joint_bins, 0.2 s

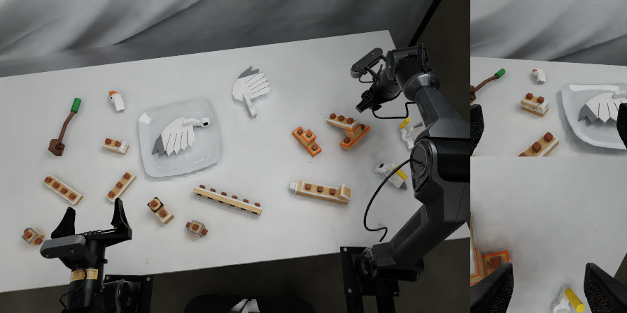R joints -11 109 -81 -12 53 -32, 414 -407 122, 25 -19 -95, 43 -86 28, 54. L joints 9 -1 0 -1 16 -1, 180 306 193, 99 4 -16, 4 -100 4, 100. Camera -20 -13 840, 40 1 -92, -11 -99 -6

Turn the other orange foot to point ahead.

133 133 122 137 141 123 143 128 128 128 128 128 128 255
